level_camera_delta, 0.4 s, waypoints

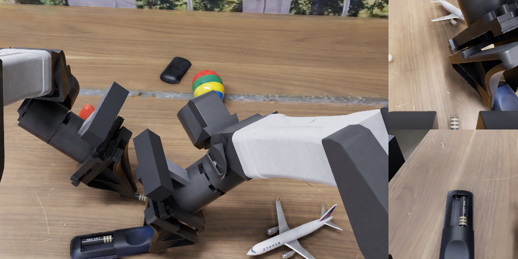R -59 689 417, -77 61 -18, -23 -2 97, 39. L -102 681 495, 79 57 -22, -28 2 -96, 6. Camera 704, 0 74 67, 100 0 0

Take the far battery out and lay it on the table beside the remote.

R499500499500500500461 L511504492495500497495
